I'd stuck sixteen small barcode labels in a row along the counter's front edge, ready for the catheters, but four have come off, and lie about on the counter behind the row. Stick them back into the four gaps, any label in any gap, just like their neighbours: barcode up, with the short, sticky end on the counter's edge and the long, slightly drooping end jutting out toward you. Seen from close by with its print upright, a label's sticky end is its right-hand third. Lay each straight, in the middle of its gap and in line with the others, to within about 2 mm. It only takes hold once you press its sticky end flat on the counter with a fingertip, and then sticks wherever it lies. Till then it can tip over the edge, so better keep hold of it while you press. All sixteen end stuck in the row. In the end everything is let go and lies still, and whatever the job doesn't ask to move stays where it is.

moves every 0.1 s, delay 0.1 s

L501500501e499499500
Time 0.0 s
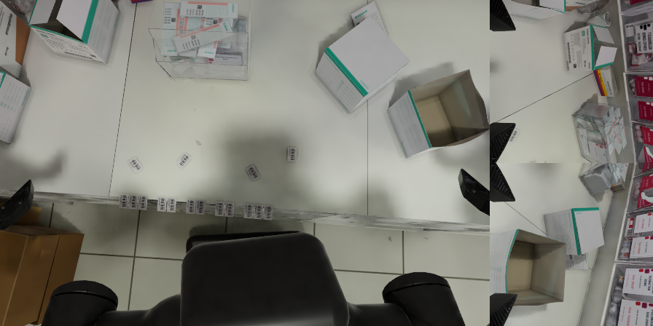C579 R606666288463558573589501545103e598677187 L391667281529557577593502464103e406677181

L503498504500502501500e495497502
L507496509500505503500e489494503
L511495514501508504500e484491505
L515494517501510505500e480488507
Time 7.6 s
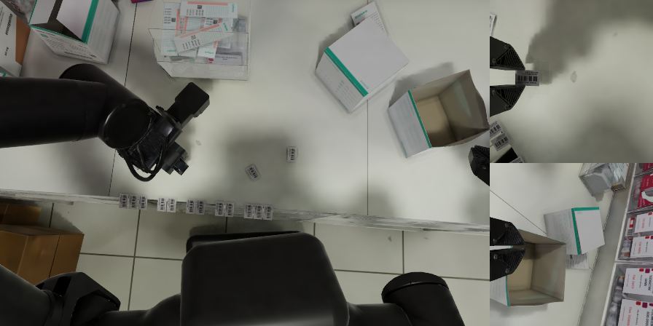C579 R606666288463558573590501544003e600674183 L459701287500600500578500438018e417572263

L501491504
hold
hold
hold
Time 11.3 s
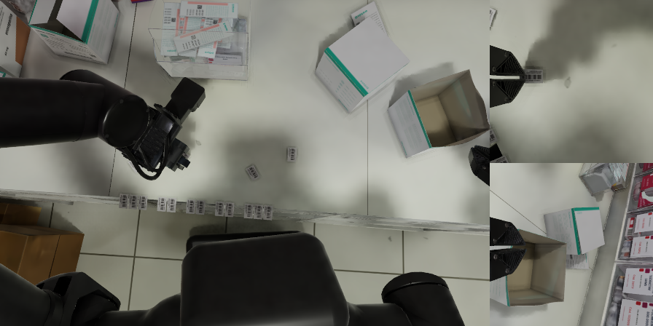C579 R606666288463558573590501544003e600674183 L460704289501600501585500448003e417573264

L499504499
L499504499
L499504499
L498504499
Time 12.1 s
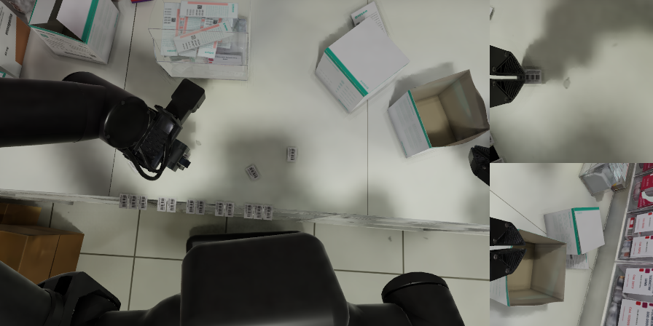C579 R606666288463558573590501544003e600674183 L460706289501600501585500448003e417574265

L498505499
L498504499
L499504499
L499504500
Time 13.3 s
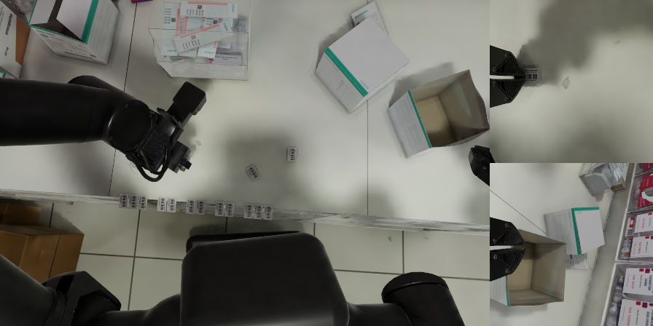C579 R606666288463558573590501544003e600674183 L460709289501600501585500448003e417576267

L499503500
L499501500
L499500500
L499499501
L499498501
L499497501500499501531
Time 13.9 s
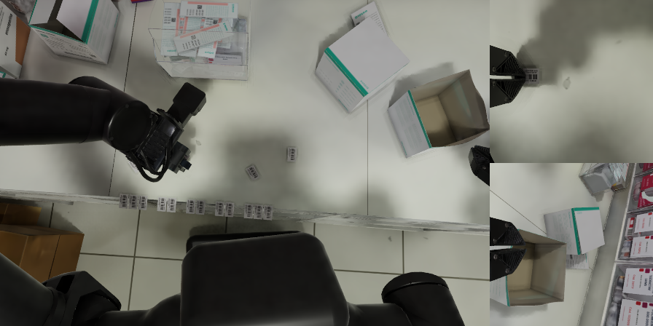C579 R606666288463558573590501544003e600674183 L460709289501600501585500448003e417576267

L500498500500499500531
L500499501500500500523
L500500501500500500508
hold
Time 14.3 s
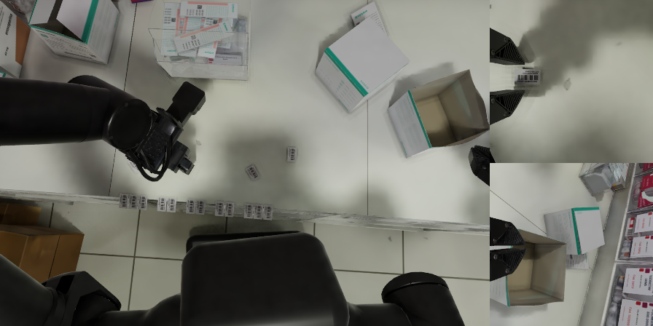C579 R606666288463558573590501544003e600674183 L459709289501600501586500448032e417576267

hold
hold
L500493500e501494496
L499481500e503485488
L499477501500501500500e503482486
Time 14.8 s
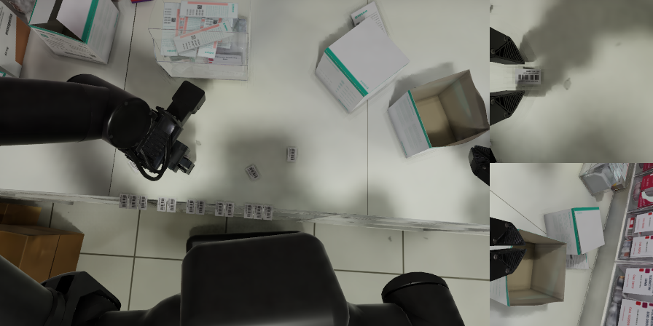C579 R606666288463558573590501544003e600674183 L460707289501600500586499449033e417575266

L499486502e502490491
L499495502
hold
hold
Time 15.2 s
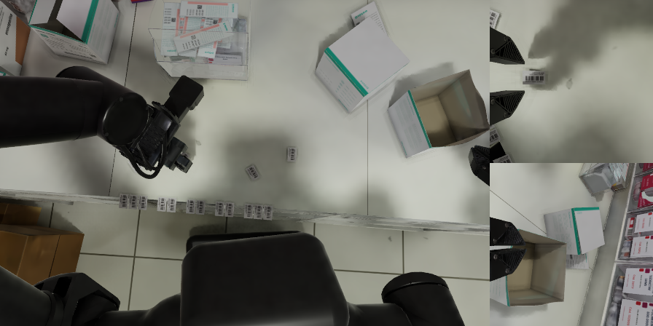C579 R606666288463558573590501544003e600674183 L459702289501600500585500448033e418571263

hold
L500501500500500500473
L500502500500500500473
L500503500500500500480
L500504499
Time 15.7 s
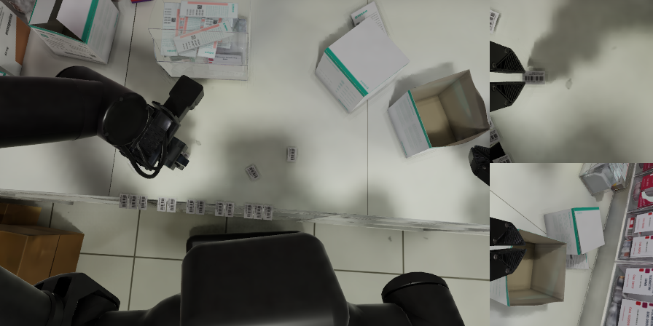C579 R606666288463558573590501544003e600674183 L459703289501600501585500448008e418571263

L499504499
L499504499
L499504499
L499504499
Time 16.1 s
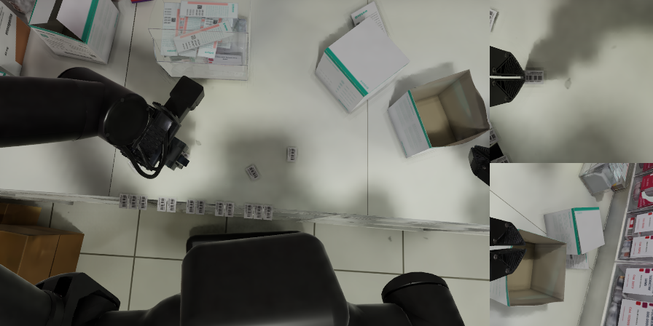C579 R606666288463558573590501544003e600674183 L460704289501600501585499448002e418572263

L499504499
L499504499
L498503499
L498503499
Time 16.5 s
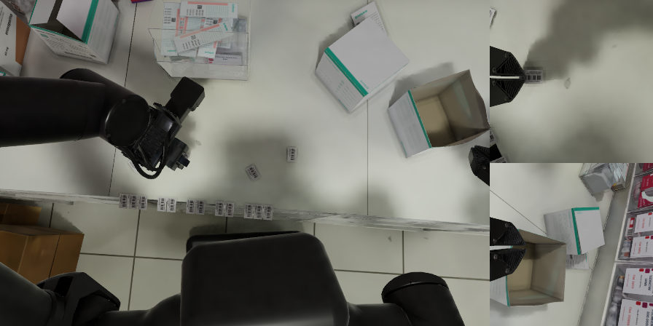C579 R606666288463558573590501544003e600674183 L460704289501600501585499448002e418572264

L499503499
L499503499
L499504499e496506503
L499504499e496506503
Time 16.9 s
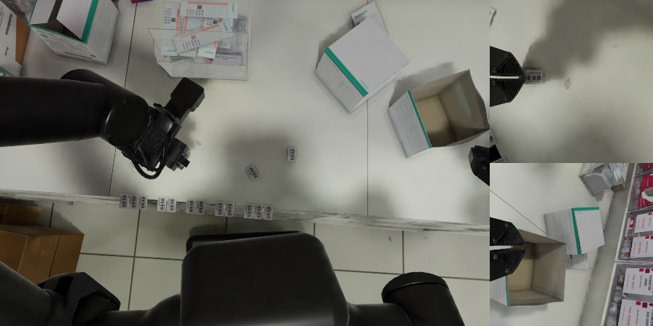C579 R606666288463558573590501544003e600674183 L459705289501600501585500448002e418573264

L501504499
L501503500
L501503500
L500503500
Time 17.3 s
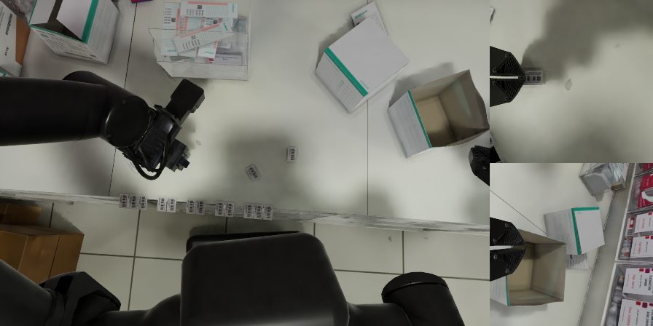C579 R606666288463558573590501544003e600674183 L459706289501600500585500448002e417574265

L500503500
L500503499
L500503499
L500504499
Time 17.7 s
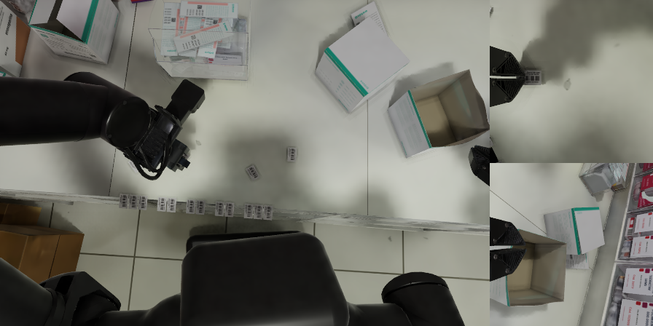C579 R606666288463558573590501544003e600674183 L459707289501600501585500448002e417575266

L500504499
L499504499
L499504499
L499504499
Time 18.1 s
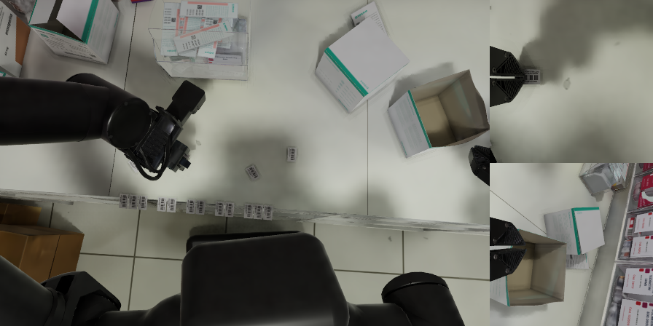C579 R606666288463558573590501544003e600674183 L460708289501600501585499448002e417575266

L499504499
L499504499
L499504499
L499503500
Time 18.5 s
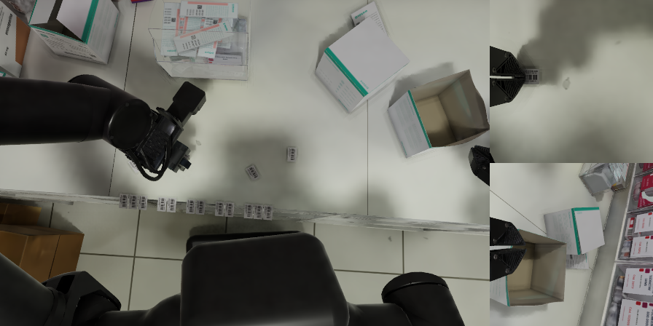C579 R606666288463558573590501544003e600674183 L460709289501600501585499448002e417576267

L498503500
L498503500
L499501499
L500499499
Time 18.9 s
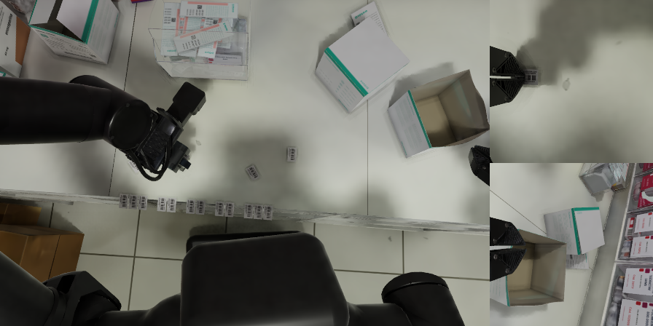C579 R606666288463558573590501544003e600674183 L459710289501600501585500448002e417576267

L499498499
L499498500
L500498500500500501532
L500499499500500500532
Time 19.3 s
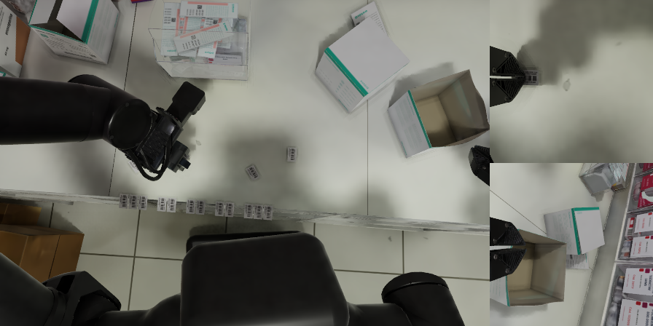C579 R606666288463558573590501544003e600674183 L459709289501600500585500448006e417576267

L500499500501501500524e497502500
L500500500500500500509
hold
hold
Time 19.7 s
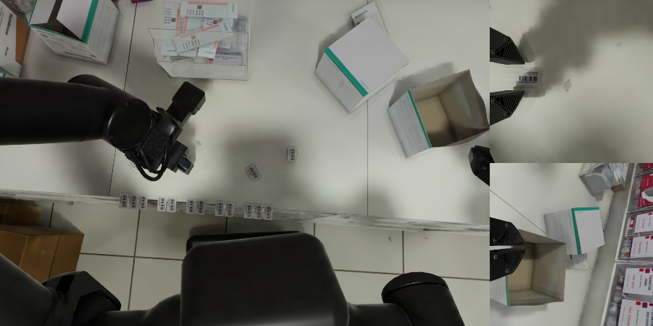C579 R606666288463558573590501544003e600674183 L459709289500600501585500448033e417576267

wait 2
L500501499
L500502499500501500500
L500502500
L500502500500501500500
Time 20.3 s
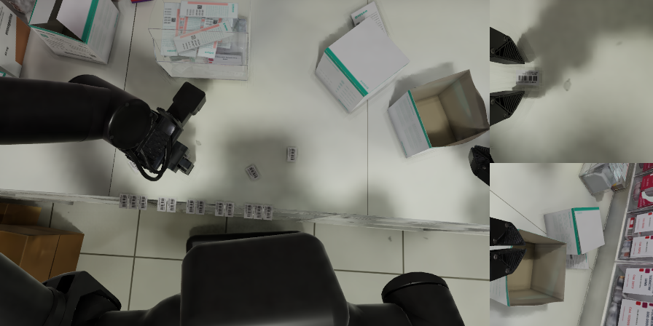C579 R606666288463558573590501544003e600674183 L459710289500600501585500447034e417577267

L500503500
L500503500500502500500
L499503500
hold
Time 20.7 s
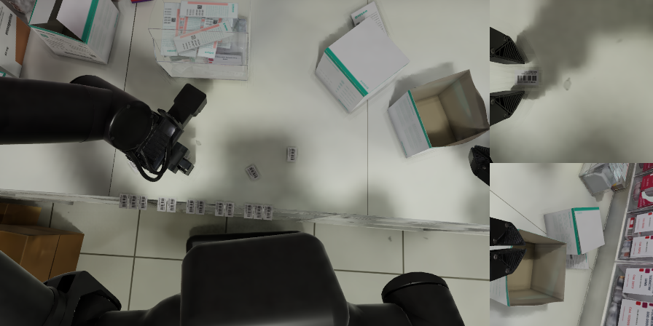C579 R606666288463558573590501544003e600674183 L459711289500600501584500446034e417577268

L500502500
L500502500
hold
L499502501
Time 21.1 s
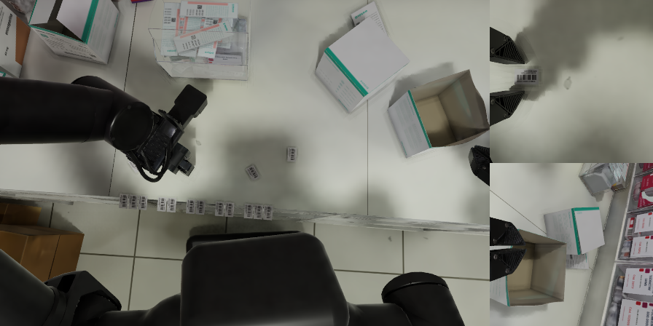C579 R606666288463558573590501544003e600674183 L459711289500600500584500445034e417578268

L499502501
L499502501
L499502501
L499503501
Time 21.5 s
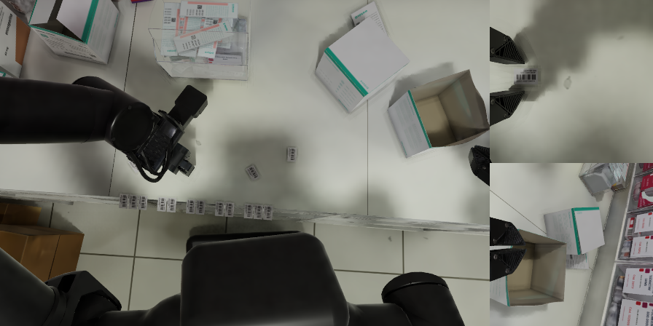C579 R606666288463558573590501544003e600674183 L459712289500600500584500445034e417578268

L500500500
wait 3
L500500500500500500480
L500500500500500500480
L500501499500500500485
L501500498499500499494
